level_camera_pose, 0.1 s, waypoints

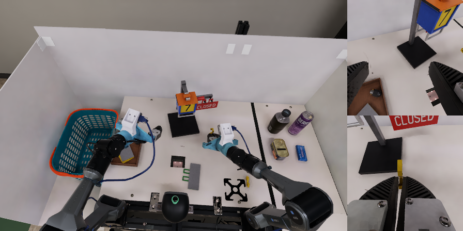R 191 840 464, -29 61 74, 96 19 21, 6. L -106 720 453, 40 56 73, 90 -7 -44, 96. Camera 952, 1 82 57, 100 -1 0
R548710366471561574596519521006 L473680363540556573590493456096

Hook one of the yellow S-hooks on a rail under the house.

R536707369481549585598509517000 L474680364541555573589493455097
